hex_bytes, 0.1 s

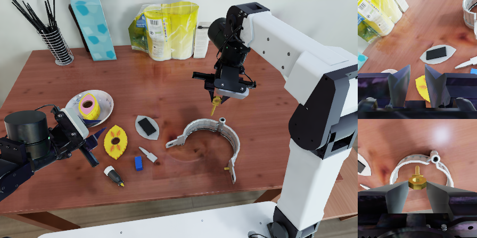R 114 451 408, -10 99 -2, 98 10 -16, 26. L -213 453 311, 43 49 76, 58 49 -65, 20. Camera 623, 0 80 60, 100 0 0

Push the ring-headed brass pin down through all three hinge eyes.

81482A8187E68047F2FFF800800800800800800C57
